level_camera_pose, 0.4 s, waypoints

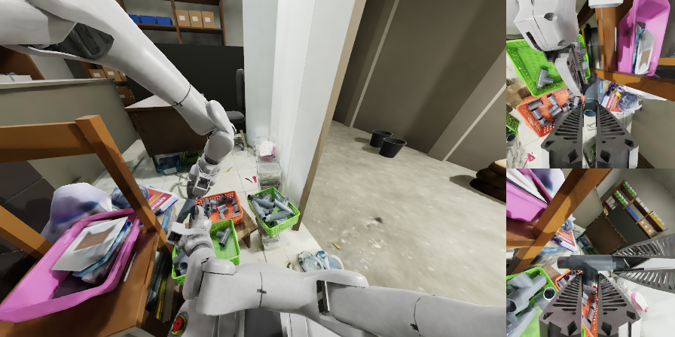R -256 507 434, -41 28 86, 47 -75 47, 35. L -255 439 468, -50 85 19, -87 -49 -10, 30. Base. Camera 759, 0 55 84, 100 0 0
R436627359459528586547425547035 L436610367450585519413451490030 B500500500

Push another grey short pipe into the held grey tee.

R436626359459527587548425546000 L435611366450585517413451490000 B500499501
